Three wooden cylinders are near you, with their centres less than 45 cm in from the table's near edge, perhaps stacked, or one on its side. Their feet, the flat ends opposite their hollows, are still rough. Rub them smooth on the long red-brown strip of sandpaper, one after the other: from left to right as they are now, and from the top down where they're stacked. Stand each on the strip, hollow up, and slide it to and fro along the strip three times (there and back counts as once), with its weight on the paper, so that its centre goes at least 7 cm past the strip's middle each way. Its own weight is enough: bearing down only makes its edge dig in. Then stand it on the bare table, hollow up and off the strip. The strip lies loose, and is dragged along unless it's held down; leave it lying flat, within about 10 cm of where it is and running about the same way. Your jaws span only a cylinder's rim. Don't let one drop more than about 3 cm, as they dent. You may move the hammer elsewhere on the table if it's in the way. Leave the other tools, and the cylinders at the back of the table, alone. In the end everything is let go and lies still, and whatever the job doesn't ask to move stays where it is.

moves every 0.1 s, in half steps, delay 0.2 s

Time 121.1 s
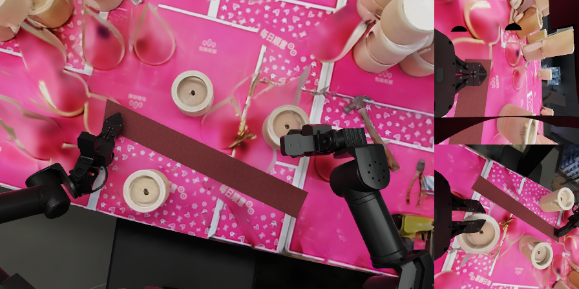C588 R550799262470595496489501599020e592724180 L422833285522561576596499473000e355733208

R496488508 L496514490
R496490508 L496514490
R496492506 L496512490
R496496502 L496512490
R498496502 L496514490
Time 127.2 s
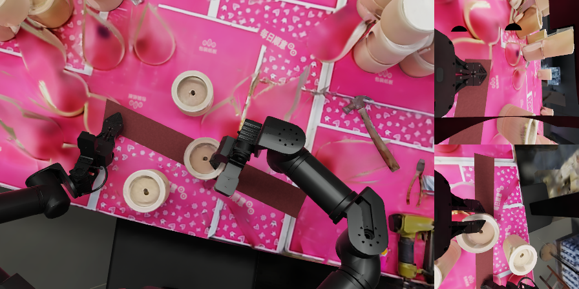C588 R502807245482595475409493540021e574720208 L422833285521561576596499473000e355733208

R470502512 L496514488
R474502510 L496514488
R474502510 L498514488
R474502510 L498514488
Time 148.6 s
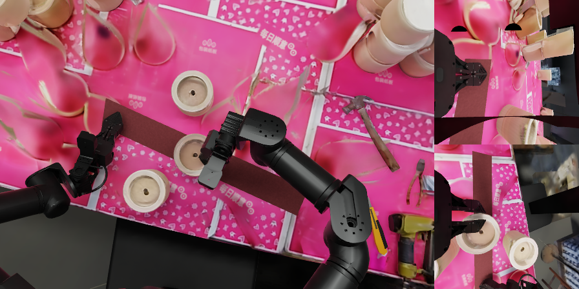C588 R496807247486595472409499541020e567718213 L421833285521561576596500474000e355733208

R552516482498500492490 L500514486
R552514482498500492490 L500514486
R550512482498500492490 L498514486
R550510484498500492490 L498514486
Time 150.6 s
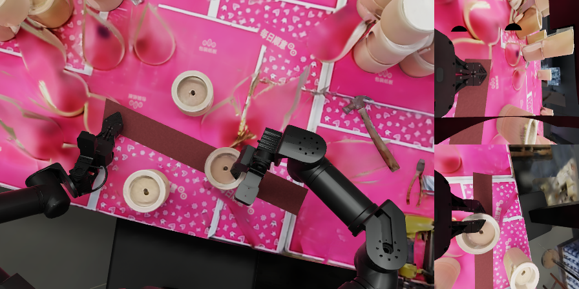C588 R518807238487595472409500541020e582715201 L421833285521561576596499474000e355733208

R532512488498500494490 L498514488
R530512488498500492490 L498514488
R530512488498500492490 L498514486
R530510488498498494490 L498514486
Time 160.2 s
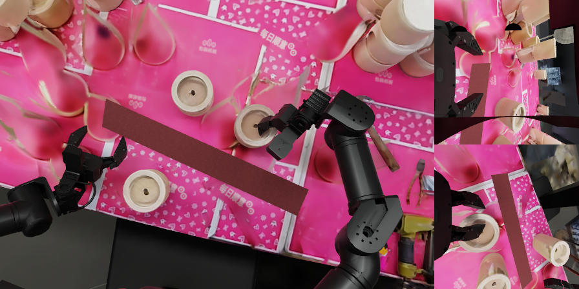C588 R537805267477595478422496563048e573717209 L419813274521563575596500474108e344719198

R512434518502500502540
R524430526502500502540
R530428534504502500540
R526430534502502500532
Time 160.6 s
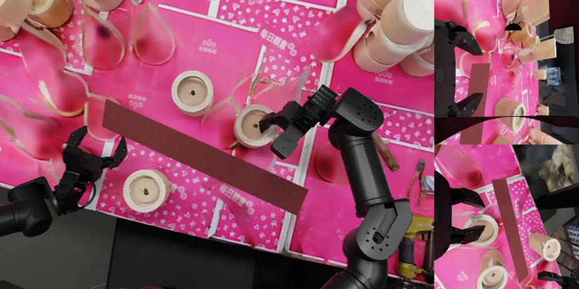C588 R539795268477595478422496562066e576713209 L419813274521563575596500474108e344719198

R514456522502500500521
R504484512502500500511
R500496504
hold
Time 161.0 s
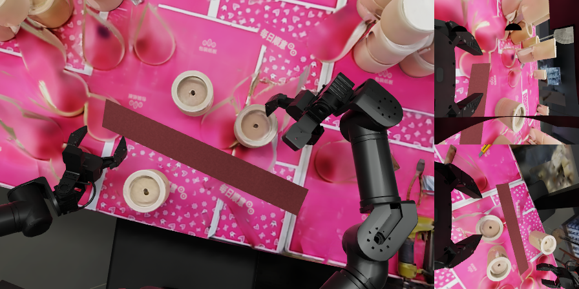C588 R543784272477595479422496563105e574709210 L419813274521563575596500474108e344719198

hold
hold
hold
hold
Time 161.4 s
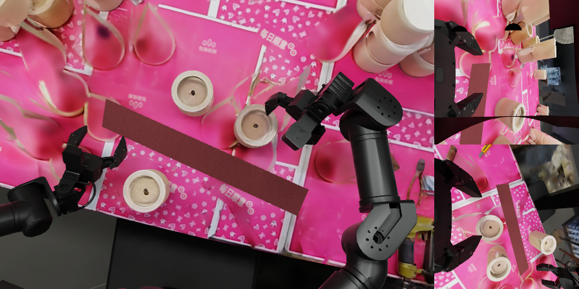C588 R543784272477595478422496563108e574709211 L419813274521563575596500474108e344719198

hold
hold
hold
hold
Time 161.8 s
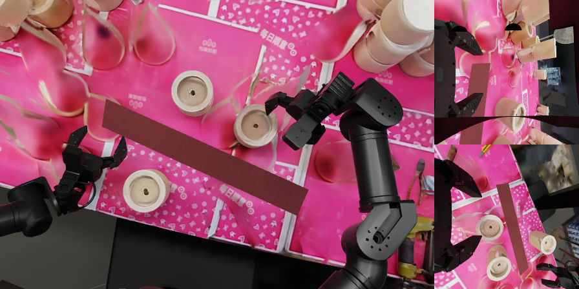C588 R543784273477595479422495563108e574709211 L419813274521563575596500474108e344719198

hold
hold
hold
hold
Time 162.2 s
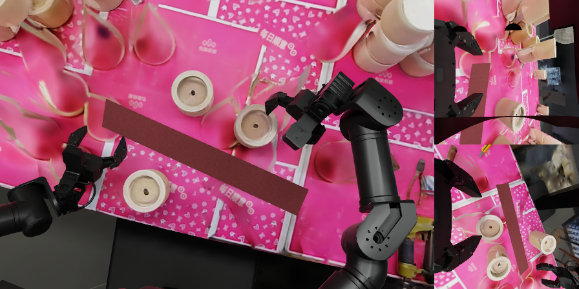C588 R543784273477595479422495563108e574709211 L419813274521563575596500474108e344719198

done
